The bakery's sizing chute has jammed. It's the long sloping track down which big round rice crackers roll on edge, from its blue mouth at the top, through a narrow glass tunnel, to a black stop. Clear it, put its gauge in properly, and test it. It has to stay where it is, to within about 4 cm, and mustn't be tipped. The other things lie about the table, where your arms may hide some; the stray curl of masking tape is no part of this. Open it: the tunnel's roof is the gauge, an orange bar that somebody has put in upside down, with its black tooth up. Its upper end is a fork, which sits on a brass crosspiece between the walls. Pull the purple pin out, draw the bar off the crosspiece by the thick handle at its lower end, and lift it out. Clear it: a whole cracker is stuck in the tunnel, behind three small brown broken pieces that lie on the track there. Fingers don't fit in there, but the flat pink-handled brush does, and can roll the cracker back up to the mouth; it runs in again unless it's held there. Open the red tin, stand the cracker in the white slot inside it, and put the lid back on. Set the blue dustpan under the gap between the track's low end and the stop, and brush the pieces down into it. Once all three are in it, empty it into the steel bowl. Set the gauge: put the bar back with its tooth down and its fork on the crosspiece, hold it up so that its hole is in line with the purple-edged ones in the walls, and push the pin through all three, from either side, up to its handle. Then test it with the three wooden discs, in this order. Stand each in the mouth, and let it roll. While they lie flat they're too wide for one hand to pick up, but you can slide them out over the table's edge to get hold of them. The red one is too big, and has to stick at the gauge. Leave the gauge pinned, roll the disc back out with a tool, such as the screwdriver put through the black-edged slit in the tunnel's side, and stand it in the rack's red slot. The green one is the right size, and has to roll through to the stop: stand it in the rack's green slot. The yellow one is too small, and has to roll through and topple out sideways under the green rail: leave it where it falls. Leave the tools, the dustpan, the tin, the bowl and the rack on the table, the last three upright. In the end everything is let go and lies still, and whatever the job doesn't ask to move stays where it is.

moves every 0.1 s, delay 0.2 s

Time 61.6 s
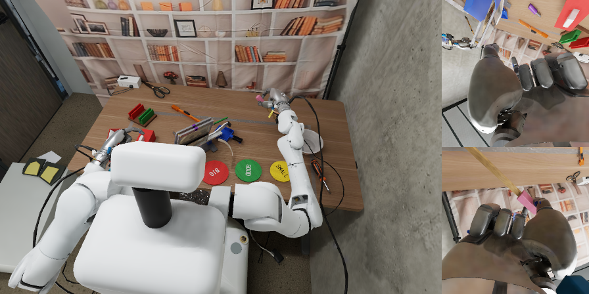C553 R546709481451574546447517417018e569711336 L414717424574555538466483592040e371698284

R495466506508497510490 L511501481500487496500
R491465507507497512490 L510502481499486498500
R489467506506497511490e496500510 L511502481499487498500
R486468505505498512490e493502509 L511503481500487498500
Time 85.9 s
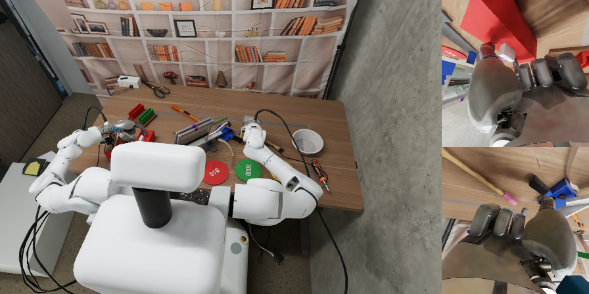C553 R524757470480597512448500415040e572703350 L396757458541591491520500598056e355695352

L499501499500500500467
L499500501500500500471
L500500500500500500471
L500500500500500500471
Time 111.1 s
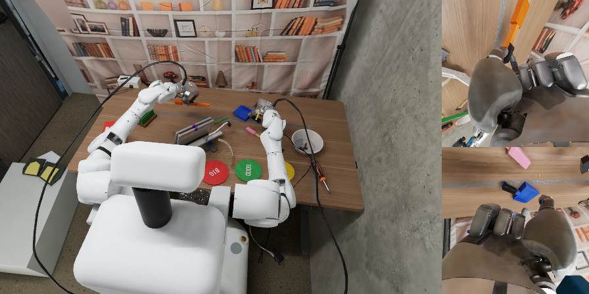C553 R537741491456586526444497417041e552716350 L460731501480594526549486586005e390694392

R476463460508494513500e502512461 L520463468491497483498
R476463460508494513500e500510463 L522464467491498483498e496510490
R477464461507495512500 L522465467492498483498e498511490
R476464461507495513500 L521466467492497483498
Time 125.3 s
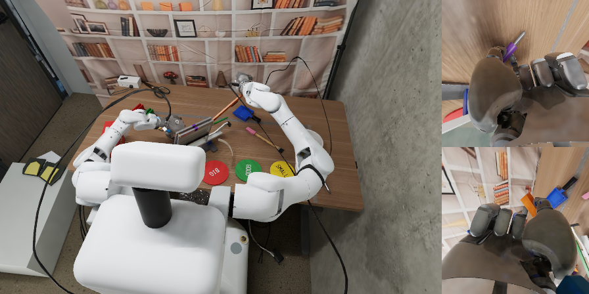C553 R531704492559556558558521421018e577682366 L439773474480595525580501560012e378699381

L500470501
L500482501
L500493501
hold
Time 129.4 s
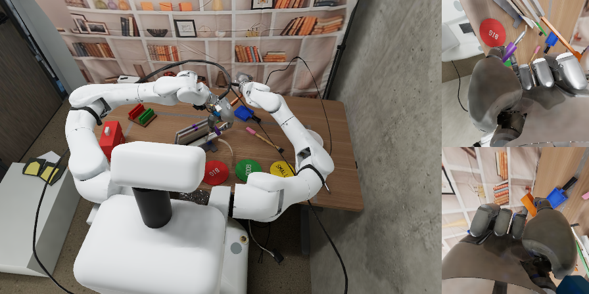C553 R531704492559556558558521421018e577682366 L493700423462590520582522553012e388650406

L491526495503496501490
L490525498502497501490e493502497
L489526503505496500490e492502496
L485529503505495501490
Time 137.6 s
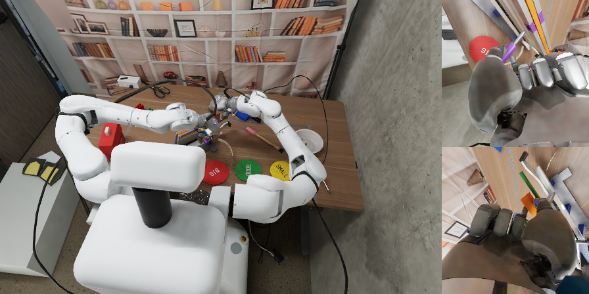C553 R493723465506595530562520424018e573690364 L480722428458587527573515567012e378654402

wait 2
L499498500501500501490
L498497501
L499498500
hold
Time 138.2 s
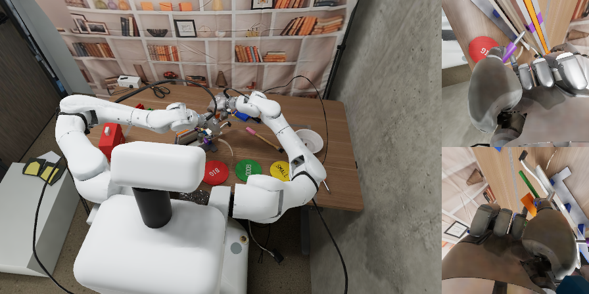C553 R493724465506595529562520424018e573691364 L480722429457586528573515567012e379654402

L497500501
L496499503
L495498505
L494498507
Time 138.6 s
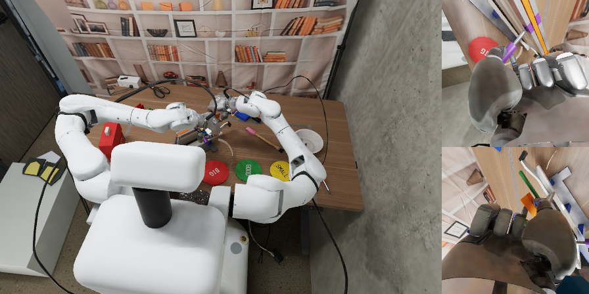C553 R493724465506595529562520424018e573691364 L479721429457586528573515567012e378653401

L494499507
L494499507
L496499505
L496499504
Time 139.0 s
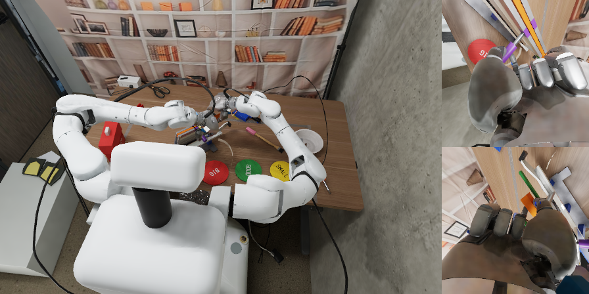C553 R493724465506595529562520424018e573691364 L478721431457586528573515566012e377653401

L498500501
hold
hold
hold
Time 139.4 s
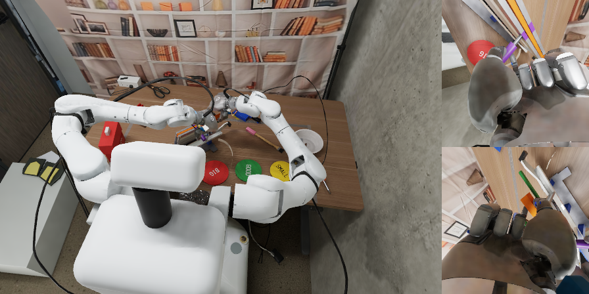C553 R493724465506595529562520424018e573691364 L477721432457586528573515567012e376652400

L497500503
L495499506
L494498507
L494498508
L496499506
L495499506
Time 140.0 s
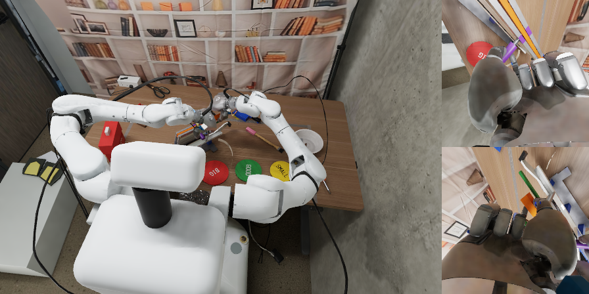C553 R493724465506595529562520424018e573691364 L476720434457586528573515567012e374652399

L495498506
L494498507
L495499507
L496499506
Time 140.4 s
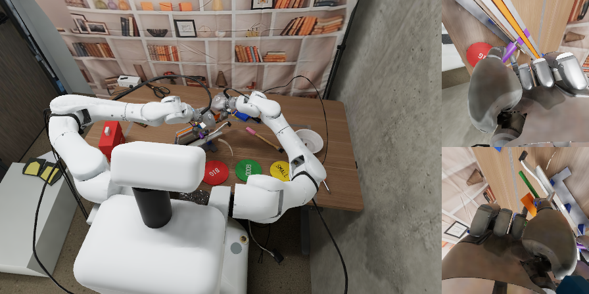C553 R493724465506595529562520424018e573691364 L475720434458586528574515566012e373651399

L496499506
L496499506
L496499506
L496499506
L496499506
L496499506
L496499505
L497499504
L497499504
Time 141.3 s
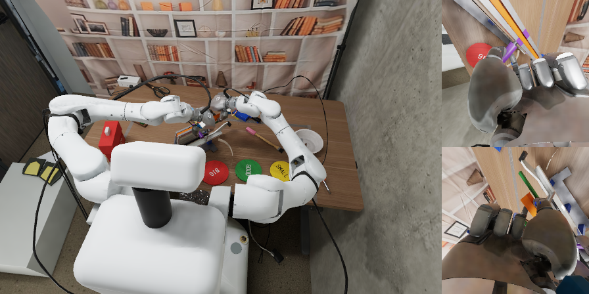C553 R493724465506595529562520424018e573691364 L475720435458586528574515566012e373651398

L497499504
L498499503
L498499503
L498499503
L498499502
L498499502
L498499502
L498499502
L498499502
L499500502
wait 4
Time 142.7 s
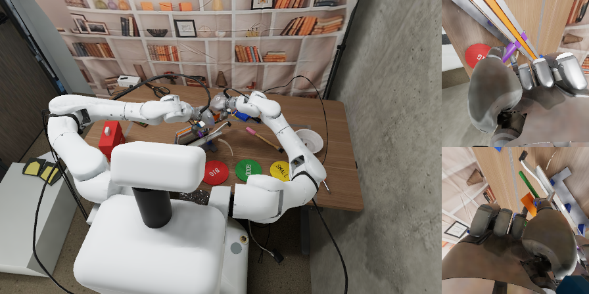C553 R493724465506595529562520424018e573691364 L474720436457586527573515567012e373651398

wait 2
R500500500500500500528 L500500500500500500533
R500500500500500500528 L500500500500500500533
R500500500500500500521 L500500500500500500524
L501500497
L501500497
L501501498
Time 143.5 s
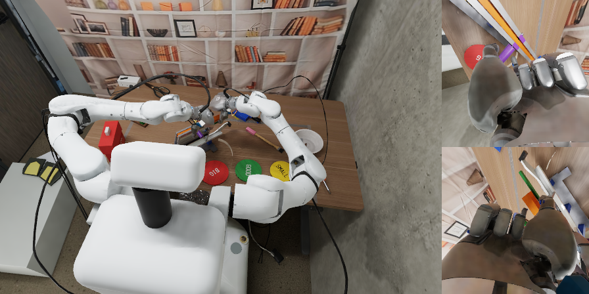C553 R493724465506595529562520424040e573690364 L473720437457586528572515568039e373651399

L501501498
R500488496 L507490494
R499476493 L512479491
R499467493 L517472490
R499465493 L517471490
R500478497 L512483492
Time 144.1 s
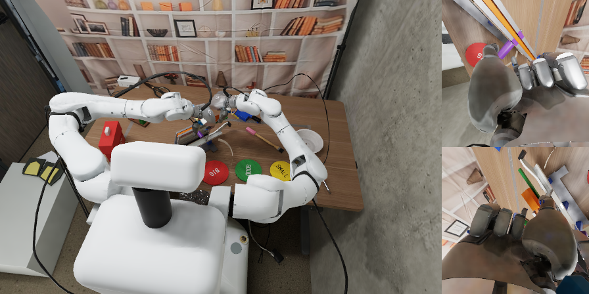C553 R493717462506596528562519424040e574689364 L476713435456586527572515568039e375649400

R500491500 L507493496
L502501497
L501501497
L501501497
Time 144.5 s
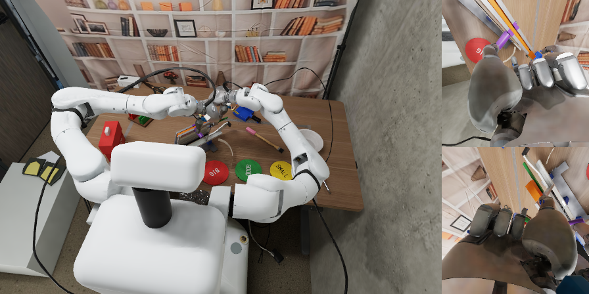C553 R493712461506595529562520424040e575688364 L479709433457586528572514568039e378647401

L501502497
L501502497
L501501497
L501501497
L501502497
L501502497
L501501497
L501501497
L506512492500502500478
L511523487500503501478
L511530483498504501479
L510530484498504501490
L502527492499502500490
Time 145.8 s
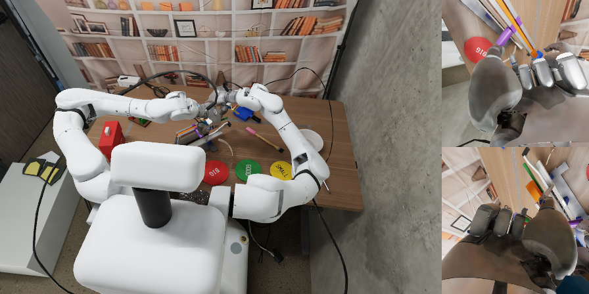C553 R493712461506595529562520424040e575688364 L482714431457585529574514566011e379649402

L497525496
L495516499
L495508500
L496504503
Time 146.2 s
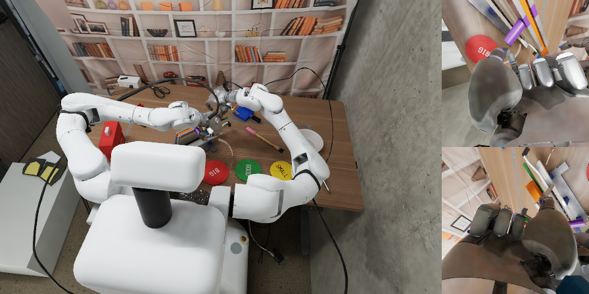C553 R493712461506595529562520424040e575688364 L482722430458586530575515565000e380653402

L495503504
L495502504
L496501502
L497501502
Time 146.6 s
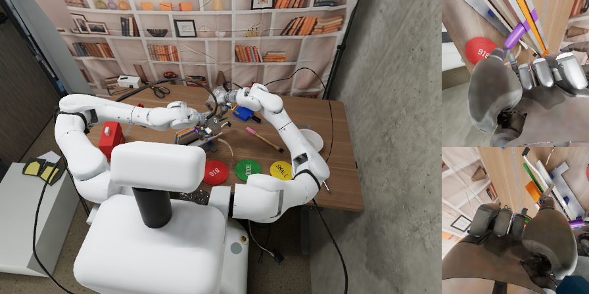C553 R493712461506595529562520424040e575688364 L480723431458586530575514564000e378653402

L500499499
L503498496
L504497495
L506497493
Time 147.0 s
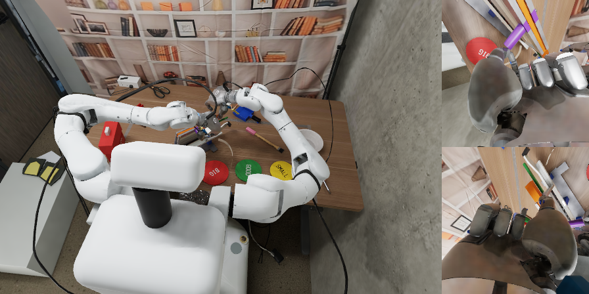C553 R493712461506595529562520424040e575688364 L480722431457586529575515565000e378653402

L507497492
L507498492
L506498493
L504499495
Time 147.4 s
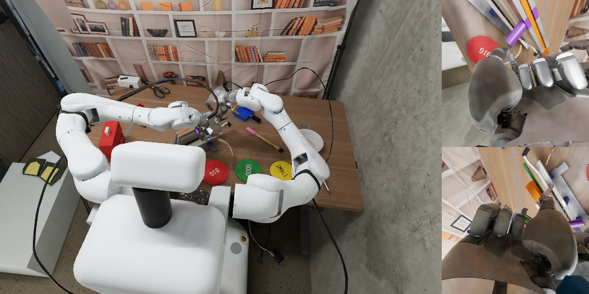C553 R493712461506595529562520424040e575688364 L482721429457586529574515565000e380653403

L503499497
L502500498
L502500498
L501501498
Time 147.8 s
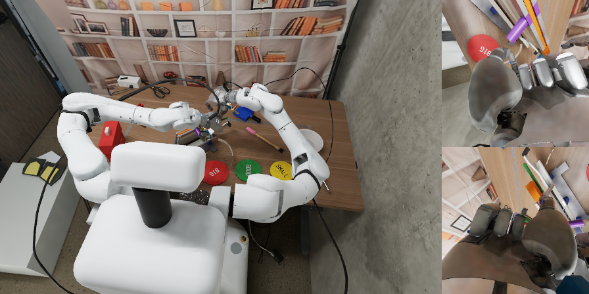C553 R493712461506595529562520424040e575687364 L483721428458586529575515565000e380653403

L501501498
L501501498
L501501498
L501501498
L501500498
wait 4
R512502494497501501507 L503505491493499495514
R523505488495502503507 L506510482487497490506
R532507485494504503514 L504512483487495489500
R531507483493504503512 L502512485489495490500
R529506484494503502506 L502510486490496491500
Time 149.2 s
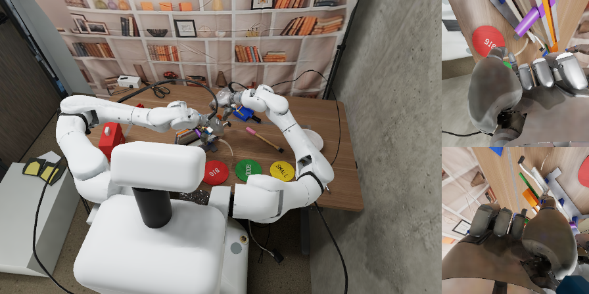C553 R500714457504597523559517421051e579686359 L486723423467593517575515565004e378656401

R527511483493503503513 L502511485489496491506
R525516481492504504513 L502511484488495491506
R521516484493504503507 L501510486490495493500
R514520483492504503514 L501510487490496493500
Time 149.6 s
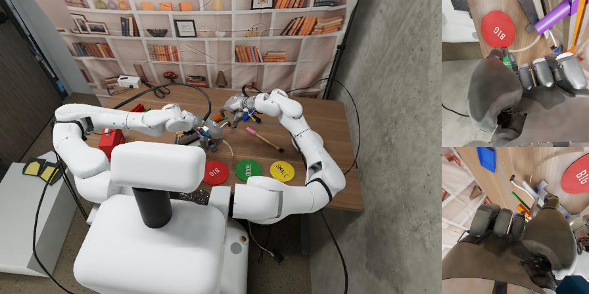C553 R511718450500599513555510417067e584685351 L488727417479598501573515567004e372661397

R510525482491505504513 L502510485489496492500
R509528482491505504507 L501510486490495493500
R504529482491505505510 L500511486490495493505
R500531483491505505510 L501511484489495492505
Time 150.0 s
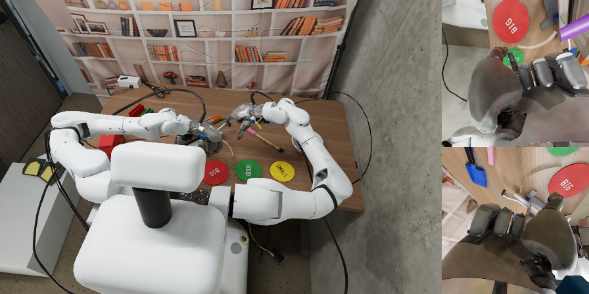C553 R517727443497600501549502413079e587685345 L489730411490599487571516569004e368666393

R499533483491504504506 L500511485489495493500
R493532485491504503505 L500511485489495494500
R488533487492504503505 L500510485489495494500
R484533487493503504500 L500511486489494494500
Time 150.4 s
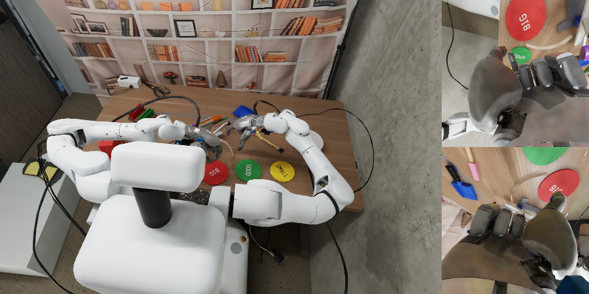C553 R516739437491599489543494410090e587688340 L490733405502596472568519571008e365670388

R481533488493503504500 L500511486488494494505
R480532490493503503500 L499512485488494494505
R479530491494503503500 L499512486489494495500
R480528492494503503500 L498513484487493494500
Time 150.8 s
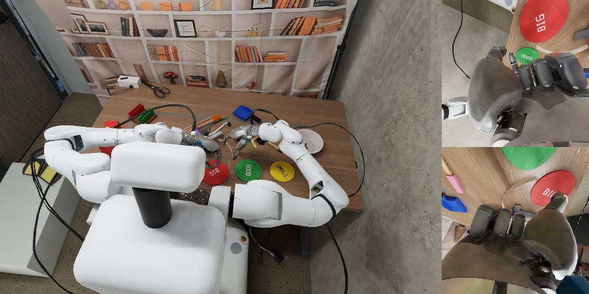C553 R510752432486597480540487409092e584693339 L491736399513590458565524572011e362673384

R480528492494503503500 L499514481484491493500
R487517495497501502500 L497517480483490493506
R495507497 L496518479483490494506
L495518479482490495507
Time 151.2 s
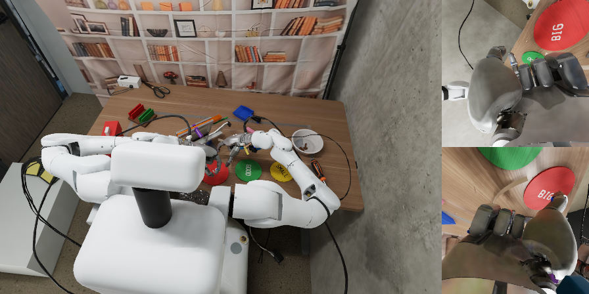C553 R503762429483595474537482409092e581698340 L492740392527578444560532574014e359677378

L495518480482489495505
L494518482482489495505e492512479
L493519481482489496500
L493518484483488497505
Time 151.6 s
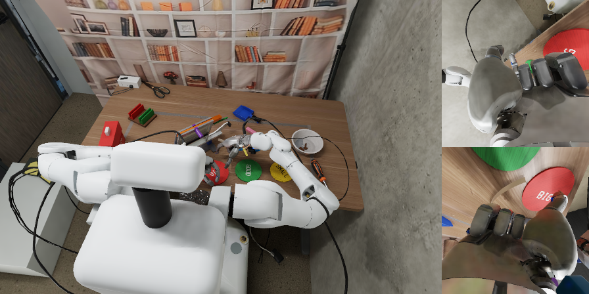C553 R503762429483595474537482409092e580699339 L491745385542560432553545572021e356681372

L493517484483488497500
L492517486483488498505
L491518487483487499500
L491516489483487499500
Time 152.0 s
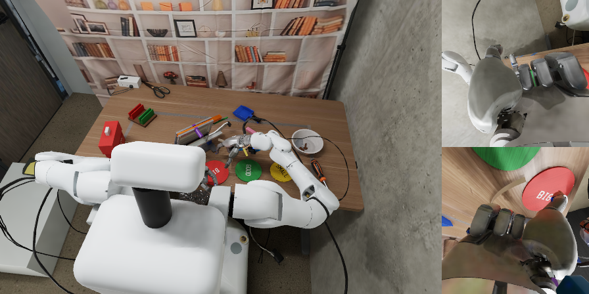C553 R503762429482595475537483409092e580699339 L490750380557541429544559568026e354684365

L490516490483487499500
L490516492484487499500
L490516493484487500500
L490516495484487500505
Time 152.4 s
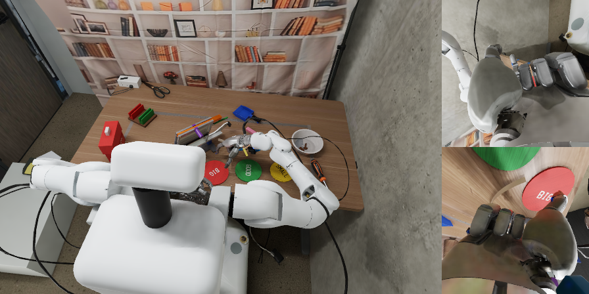C553 R503762429482595475537483409092e580699339 L487755377571523433533572561027e352685360

L490515497484486501505
L489516498485486501500
L490514498485486501500
L490515500485486502500
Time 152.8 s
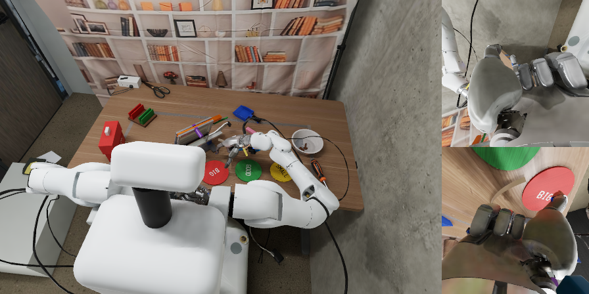C553 R503762429482595475537483409092e580699339 L484760376583510445523584549031e351686356

L490514501485486502500
L490512502486485502500
L490512502486485503500
L491512503486486503500
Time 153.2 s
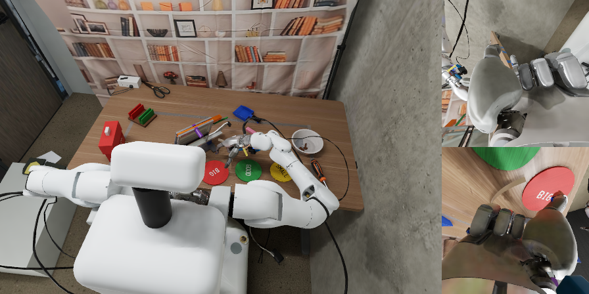C553 R503762429482595475537483409092e580699339 L480765378592502462512593534031e351686354

L492512505486486503500
L492512507487485503500
L493511507487485503500
L494509506488486503500
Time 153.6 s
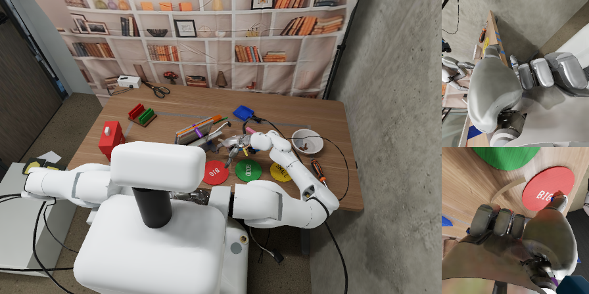C553 R503762429482595475537483409092e580699339 L476770381598501482502599517031e350687352

L495507506491488503500
L496505505493491502500
L498503503496495501500
L498503503496495501500
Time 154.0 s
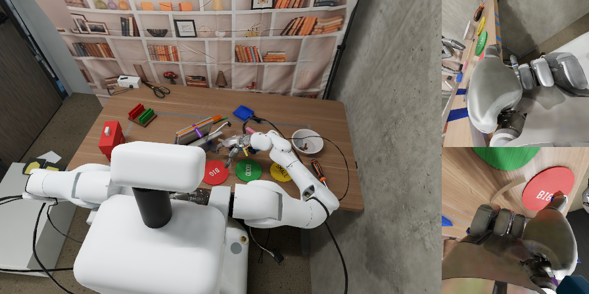C553 R503762429482595475537483409092e580699339 L474773383600503499497600502031e351688352

L498503504495494502500
L498504505495493502500
L498503506495493501500
L498503504496495501500
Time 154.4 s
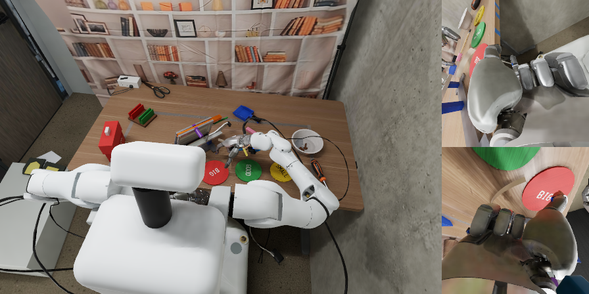C553 R503762429482595475537483409092e580699339 L473775385600506507494600495031e351689352

L499501502498497501500
hold
hold
hold
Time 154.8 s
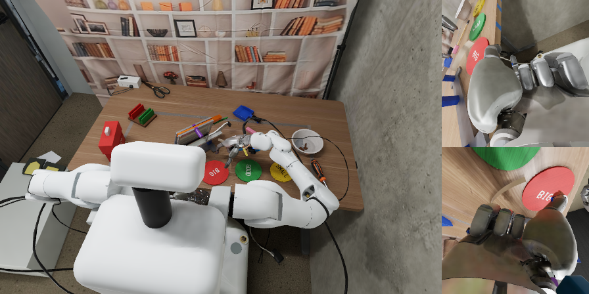C553 R503762429482595475537483409092e580699340 L472776386599507511494599491031e352690352

hold
R500509500
R500518500
R500524499
R500525498
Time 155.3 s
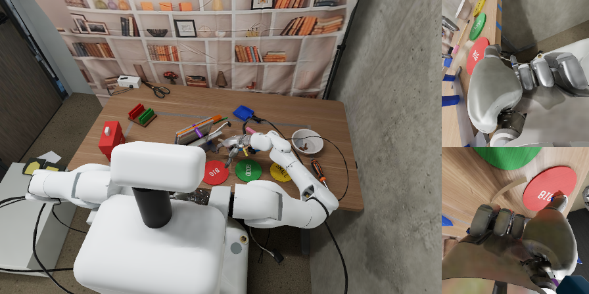C553 R503764430482595476537483409092e579700340 L472776386599507512493599491031e352690352

R500520498
R501514498
R500510498
R500509499
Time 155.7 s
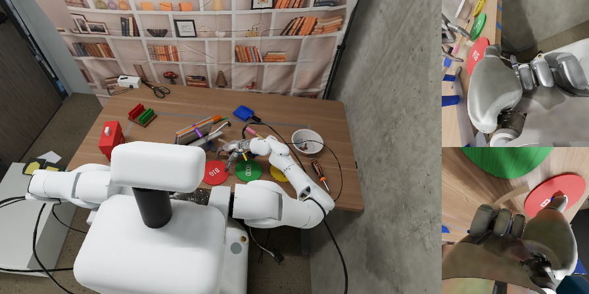C553 R503772430482595475537483409092e577702340 L472776386599507512493599491031e352690352

R500506498
R500503498
R499501491
R498501483
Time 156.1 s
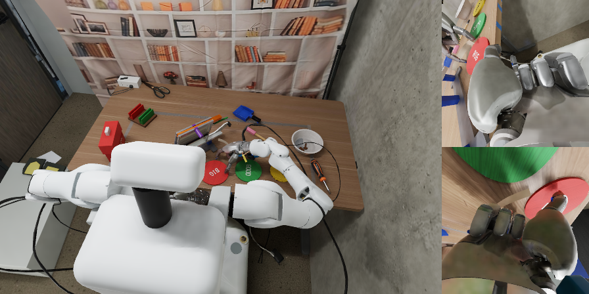C553 R503774430482595475537483409092e577702339 L472776386599507512493599491031e352690352

R497501479
R497501478
R498501485
R498501487
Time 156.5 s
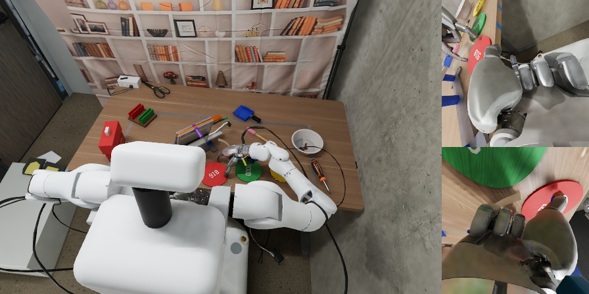C553 R502774423482595475537483409092e579702336 L472776386599507512493599491031e352690352

R499500488
R499501486
R500502491
R500502492
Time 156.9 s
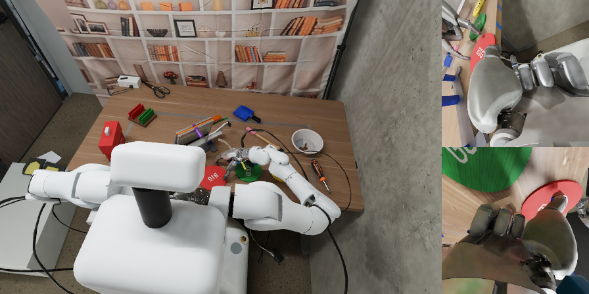C553 R501773419482595475537483409092e581701332 L472776386599507512494599491031e352690352

R500502491
R500503489
R500503489
R500503489
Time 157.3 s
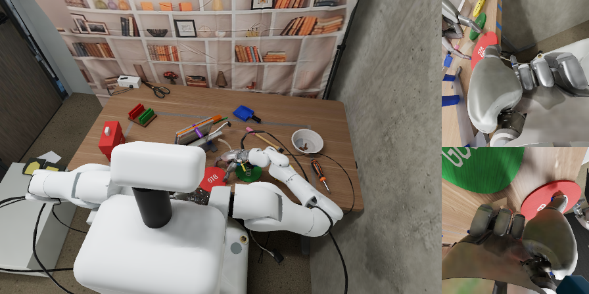C553 R500773417482595476537484409092e582700330 L472776386599507512494599491031e352690352

R500504490
R501504493
R501504495
R502504496
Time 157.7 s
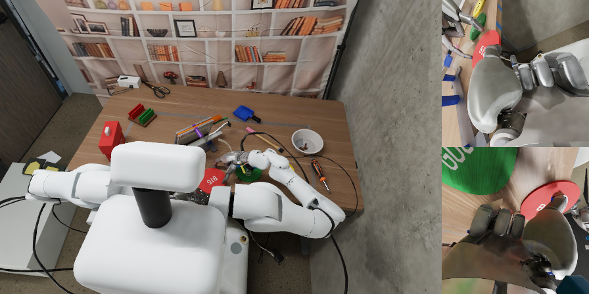C553 R500773415482595476537484409092e582699328 L472776386599507512494599491031e352690352

R502504496
R502504496
R502504496
R502504496
R502504496
R501503496
R501503496
R501503497
R501503497
R501503497
R501503497
R501503497
R501503497
R501503497
R501503497
R501503497
R500503492
R499503486
R500501493
R501498502
R501489505
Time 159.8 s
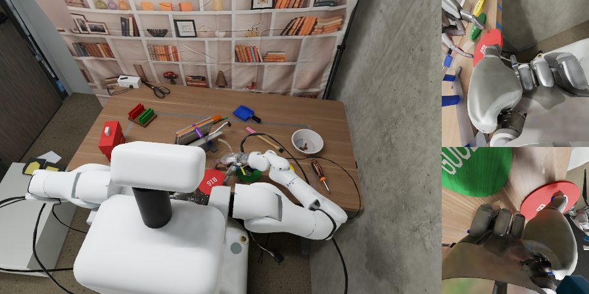C553 R500773412482595476537484409092e583698327 L472776386599507512494599491031e352690352

R501480505
R503471509501502500500
R504465513502503500500
R513470517501506499500
